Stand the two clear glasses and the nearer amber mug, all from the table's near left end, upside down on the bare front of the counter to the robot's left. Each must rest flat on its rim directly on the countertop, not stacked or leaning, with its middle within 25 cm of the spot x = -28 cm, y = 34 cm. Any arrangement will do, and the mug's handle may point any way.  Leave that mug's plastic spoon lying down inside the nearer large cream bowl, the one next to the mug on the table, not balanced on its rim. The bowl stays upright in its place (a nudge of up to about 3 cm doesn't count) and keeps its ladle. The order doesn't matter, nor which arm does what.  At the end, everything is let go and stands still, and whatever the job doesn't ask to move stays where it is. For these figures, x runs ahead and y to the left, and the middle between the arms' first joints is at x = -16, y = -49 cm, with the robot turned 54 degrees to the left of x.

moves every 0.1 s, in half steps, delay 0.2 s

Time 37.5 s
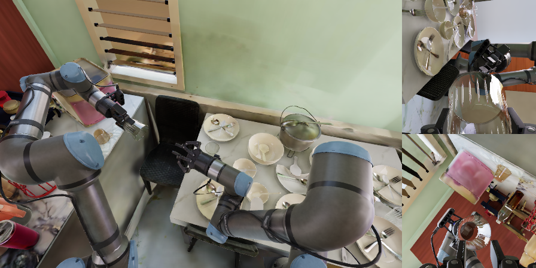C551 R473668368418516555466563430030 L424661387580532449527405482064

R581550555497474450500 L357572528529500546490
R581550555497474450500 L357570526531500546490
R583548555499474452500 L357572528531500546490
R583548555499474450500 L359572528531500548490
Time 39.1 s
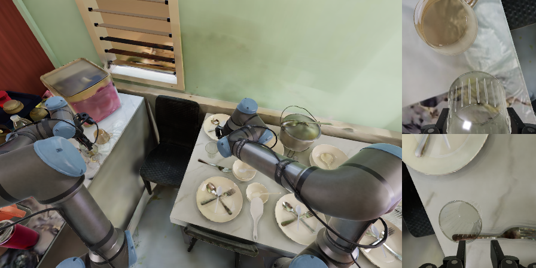C551 R526713405479597511580524444030 L343722404500600500584500446063

R496514502 L500522500
L500510500
L500506500
hold
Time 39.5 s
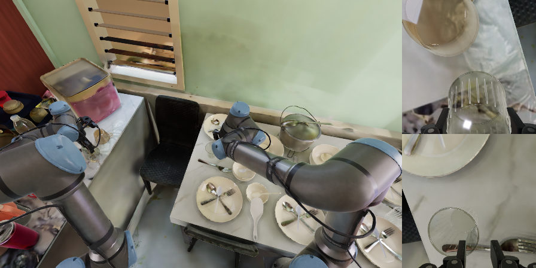C551 R525719406484598511582519447030 L343727404500600500584500446063

hold
hold
hold
hold
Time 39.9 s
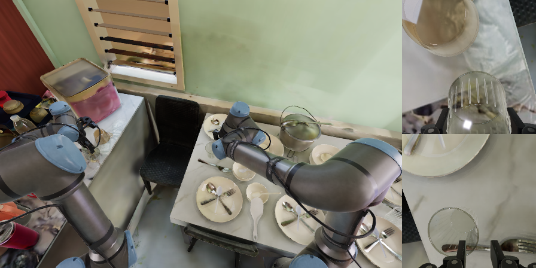C551 R525719406484598510583519447030 L343728404500600500584500446063

hold
R496528498 L500500500500500500525
R492554498 L500500500500500500525
R488576501 L500500500500500500525
R488576505 L500500500500500500519
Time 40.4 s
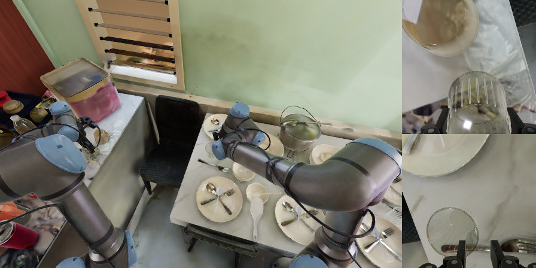C551 R525722406484598510583519447030 L343728404500600500584500446066

R490562505 L500484500500500500505
R492548504 L500468500
R496522502500502500470 L500442500
R498510502500502500470 L500428502
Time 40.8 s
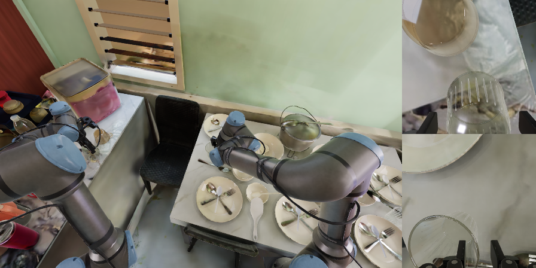C551 R523734406484598510583519447030 L343727404500600499584500446088

R500498500500502500472 L500436502
R500498500500500500486 L500452502
L500474500
L500484500
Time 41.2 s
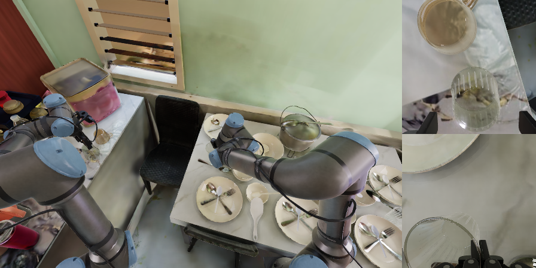C551 R523736406484598510582519446004 L343717404500600499584500446088

L500494500
L500496500
L500496500
hold
hold
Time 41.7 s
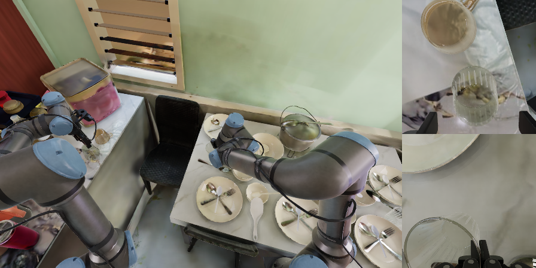C551 R523736406484598510582519446004 L343715404500600500584500446088

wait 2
R502472500 L502478500498500496500
R506446498 L506454500496500494500
R508402496504500506496 L534424496487500481500
R510378495507500512496 L562414492480500469500
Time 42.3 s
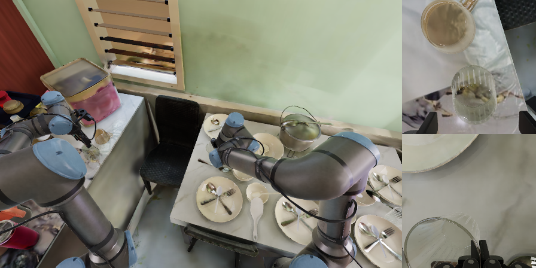C551 R523734406484598510582519446004 L344712404501600499584499446088

R502362498518500527496 L594412489474500457500
R498364500524500541496 L605426488471500456500
R471376490531500548496 L613432485471500456500
R451384479531500548496 L615434487471500456500
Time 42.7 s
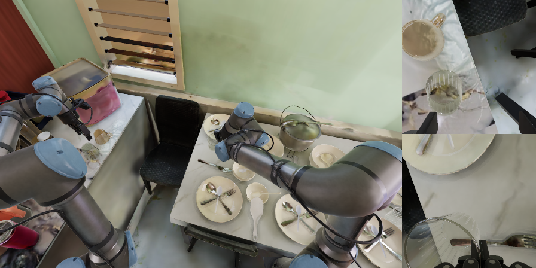C551 R524712405474595516580531448004 L355697402520597486581475448088

R422404464533502548496 L617434485471500456500
R409418457533500548496 L615434487471500456500
R397436450531500548496 L615434487471500456500
R393440448531500548496 L615434487471500454500
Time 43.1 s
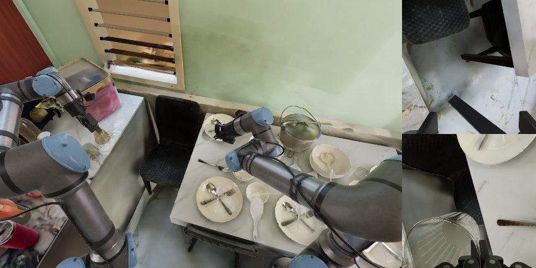C551 R514692401447578534565563457004 L377684399546583470570445455088

R393446448531500550496 L615434487471500456500
R393450448531500548496 L613434487471500456500
R395452448531500548496 L613434487471500456500
R393450446531500546497 L613434487471500454500
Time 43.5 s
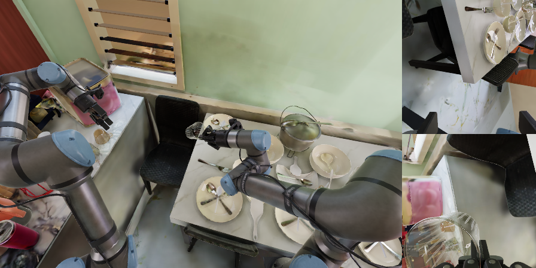C551 R495681392427549547541587473004 L398672396567560457551420468088

R395450446531500548497 L615438481471500456500
R393450446531500548497 L617444477471500456500
R399452450529500546497 L610460466472500458500
R401452452529500544497 L606472460474500459500
